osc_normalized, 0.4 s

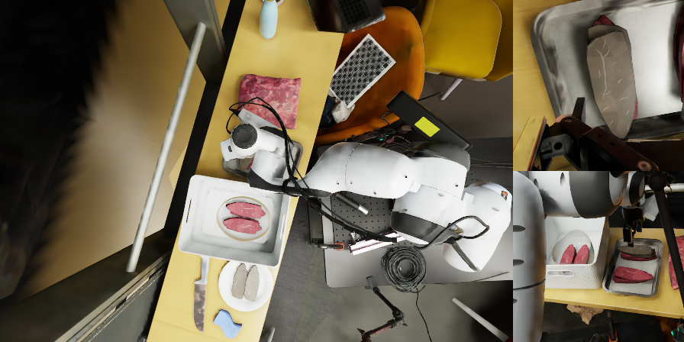R 629 -256 112, -2 0 -100, -87 49 2, 89. Camera 603 -141 1175, 0 -3 -100, -100 2 0

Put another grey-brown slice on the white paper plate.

[0.005, 0.036, -0.228, 0.001, -0.001, 0.118, -1.00]
